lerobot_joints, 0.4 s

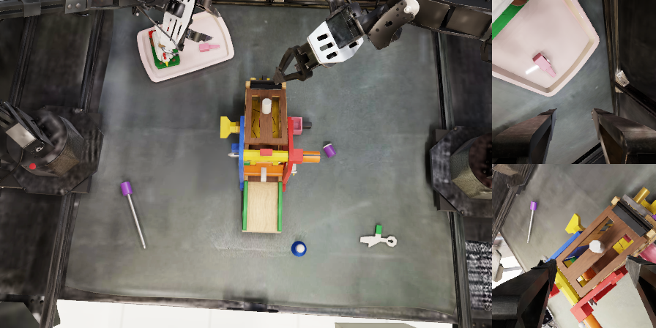R joints -20 -7 13 -158 -49 -159, 100 -30 257, -8 64 -76, 60 -59 -55, 62. L joints 45 2 32 -15 23 -101, 282 134 105, 30 -48 -83, 84 -29 47, 42. Camera -225 26 863, 25 2 -97, 5 -100 0
{"right_j1.pos": -20.2, "right_j2.pos": -6.5, "right_j3.pos": 12.8, "right_j4.pos": -157.5, "right_j5.pos": -49.4, "right_j6.pos": -159.1, "right_grip.pos": 100, "left_j1.pos": 45.4, "left_j2.pos": 1.7, "left_j3.pos": 31.9, "left_j4.pos": -15.2, "left_j5.pos": 22.9, "left_j6.pos": -100.8, "left_grip.pos": 67}

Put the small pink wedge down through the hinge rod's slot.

{"right_j1.pos": -20.2, "right_j2.pos": -6.5, "right_j3.pos": 12.8, "right_j4.pos": -157.5, "right_j5.pos": -49.4, "right_j6.pos": -159.1, "right_grip.pos": 100, "left_j1.pos": 47.8, "left_j2.pos": 4.3, "left_j3.pos": 27.7, "left_j4.pos": -12.7, "left_j5.pos": 34.3, "left_j6.pos": -117.7, "left_grip.pos": 67}
